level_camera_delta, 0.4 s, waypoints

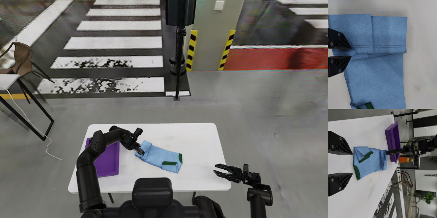R 358 1139 443, -86 28 42, 44 -1 90, 34. L -166 1245 603, 32 95 3, 85 -27 -45, 12. Camera 1313, 0 76 65, 100 0 0

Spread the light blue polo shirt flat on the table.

R500500500500500500499 L502464503503518509488
